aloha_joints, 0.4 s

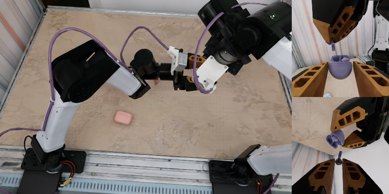R joints 39 78 86 -76 24 -113, 262 -178 268, 51 -10 -85, 49 85 19, 15. L joints -47 126 61 83 48 -8, 255 -155 206, -11 -97 21, -99 8 -14, 49. Camera -125 8 716, 48 1 -87, 6 -100 2
[-0.821, 2.197, 1.071, 1.455, 0.832, -0.136, 0.53, 0.687, 1.360, 1.495, -1.332, 0.411, -1.967, 0.16]

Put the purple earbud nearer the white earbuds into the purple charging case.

[-0.787, 2.244, 1.139, 1.449, 0.913, -0.217, 0.49, 0.705, 1.331, 1.422, -1.225, 0.502, -1.935, 0.11]
